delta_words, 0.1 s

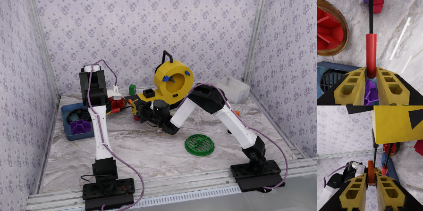R -127 813 1132, -74 -3 67, -9 99 -5, 14. L -260 851 1124, 22 97 7, 47 -5 -88, 18. Camera 941, 0 58 81, 100 0 0

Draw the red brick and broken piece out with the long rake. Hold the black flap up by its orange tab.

R right 1 up 2 away 2 tipaway 0 close 14 L left 35 down 1 near 18 tipnear 2 cw 1 tipleft 3 close 18
